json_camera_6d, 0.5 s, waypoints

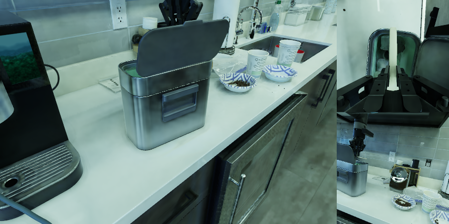R 30 -194 556, 5 87 48, 66 33 -67, 11. Camera 405, 0 -84 -54
{"arm": {"position": [0.030, -0.194, 0.556], "rotation": [0.748, -0.356, 0.560, 0.661, 0.332, -0.673], "gripper": 0.011}}

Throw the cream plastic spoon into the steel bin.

{"arm": {"position": [-0.010, -0.119, 0.564], "rotation": [0.832, -0.300, 0.467, 0.553, 0.371, -0.746], "gripper": 0.003}}
